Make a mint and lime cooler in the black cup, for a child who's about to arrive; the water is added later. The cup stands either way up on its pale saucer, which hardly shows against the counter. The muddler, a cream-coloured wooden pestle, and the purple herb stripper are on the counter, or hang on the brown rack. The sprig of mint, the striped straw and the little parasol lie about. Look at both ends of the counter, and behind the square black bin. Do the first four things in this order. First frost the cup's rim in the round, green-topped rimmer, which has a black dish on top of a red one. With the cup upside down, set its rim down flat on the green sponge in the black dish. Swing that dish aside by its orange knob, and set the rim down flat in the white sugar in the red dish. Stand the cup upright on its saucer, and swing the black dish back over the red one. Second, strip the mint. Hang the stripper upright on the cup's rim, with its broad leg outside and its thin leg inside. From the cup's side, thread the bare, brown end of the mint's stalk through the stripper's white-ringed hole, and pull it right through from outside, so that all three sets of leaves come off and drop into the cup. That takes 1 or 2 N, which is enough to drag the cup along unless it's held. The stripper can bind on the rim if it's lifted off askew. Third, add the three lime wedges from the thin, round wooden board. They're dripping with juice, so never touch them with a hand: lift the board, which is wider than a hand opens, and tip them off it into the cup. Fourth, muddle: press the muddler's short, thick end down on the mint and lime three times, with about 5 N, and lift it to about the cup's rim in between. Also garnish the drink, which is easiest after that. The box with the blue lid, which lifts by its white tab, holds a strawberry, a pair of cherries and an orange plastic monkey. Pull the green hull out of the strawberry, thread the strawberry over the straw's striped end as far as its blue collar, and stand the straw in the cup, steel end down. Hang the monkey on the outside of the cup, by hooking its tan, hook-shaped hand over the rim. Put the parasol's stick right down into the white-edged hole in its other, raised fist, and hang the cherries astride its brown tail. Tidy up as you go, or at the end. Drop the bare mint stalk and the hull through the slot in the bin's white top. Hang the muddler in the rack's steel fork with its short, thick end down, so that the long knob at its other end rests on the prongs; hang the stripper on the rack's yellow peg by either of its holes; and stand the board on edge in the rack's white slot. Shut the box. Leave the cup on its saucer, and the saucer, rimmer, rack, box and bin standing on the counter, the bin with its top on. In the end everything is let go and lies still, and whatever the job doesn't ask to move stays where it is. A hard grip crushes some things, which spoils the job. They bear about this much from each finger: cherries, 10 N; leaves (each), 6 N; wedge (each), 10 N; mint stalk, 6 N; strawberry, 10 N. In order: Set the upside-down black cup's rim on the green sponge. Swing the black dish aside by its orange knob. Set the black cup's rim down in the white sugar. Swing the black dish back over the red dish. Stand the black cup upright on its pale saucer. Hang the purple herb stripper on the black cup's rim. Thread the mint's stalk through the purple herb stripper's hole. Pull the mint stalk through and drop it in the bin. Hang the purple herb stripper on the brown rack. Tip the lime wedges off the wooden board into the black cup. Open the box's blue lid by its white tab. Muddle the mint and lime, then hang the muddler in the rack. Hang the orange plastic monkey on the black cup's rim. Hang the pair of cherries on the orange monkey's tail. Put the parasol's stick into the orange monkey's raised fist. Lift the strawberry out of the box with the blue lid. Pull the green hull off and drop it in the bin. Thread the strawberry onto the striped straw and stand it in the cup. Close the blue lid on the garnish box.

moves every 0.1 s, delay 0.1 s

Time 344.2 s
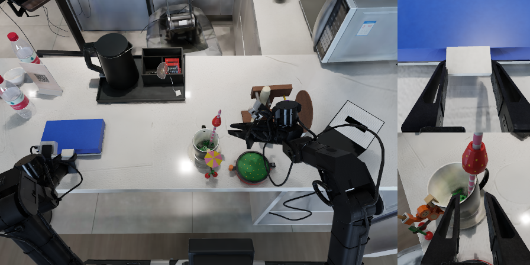C561 R518689357415540534546527585024 L383717349497557582600500504040

L500505499
L500503499
L500502499
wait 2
L500501499501500500522
L500501500501500500522
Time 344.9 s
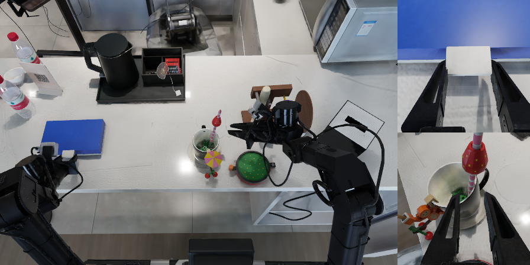C561 R518689357415540534546527585024 L383718348497557582600499504045

L500501499500500500512
hold
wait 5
L500495495
L501490489
L501484481
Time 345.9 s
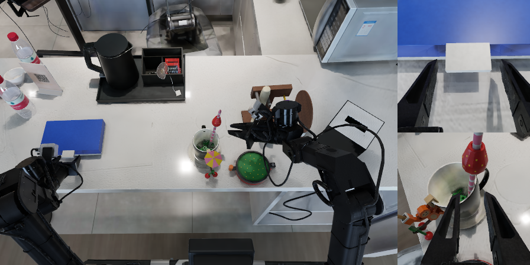C561 R518689357415540534546527585024 L383718347498557582600499504061

L501480476
L500478475
L500477476
L499484486
L499491495
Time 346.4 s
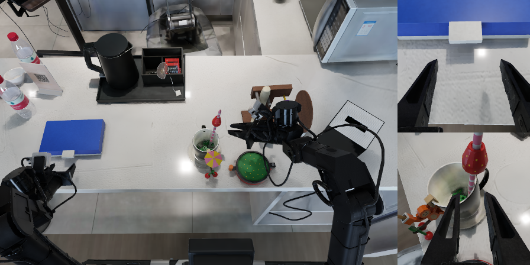C561 R518689357415540534546527585024 L384710336498557582600499504061

L500497499
hold
hold
hold
hold
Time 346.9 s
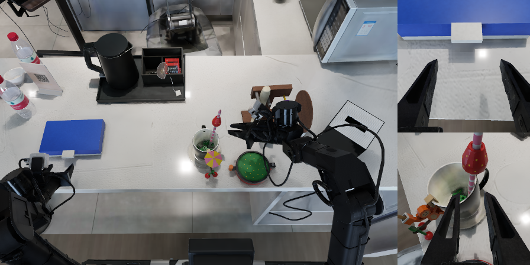C561 R518689357415540534546527585024 L383709336497556583600499504061

hold
hold
hold
hold
hold
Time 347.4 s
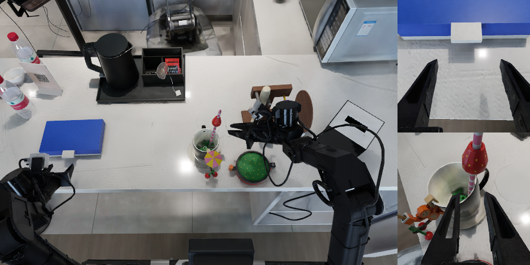C561 R518689357415540534546527585024 L384709335497556583600499504061

hold
hold
hold
hold
hold
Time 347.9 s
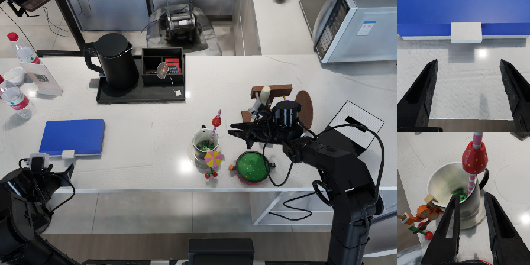C561 R518689357415540534546527585024 L384709335497556583600499504061

done
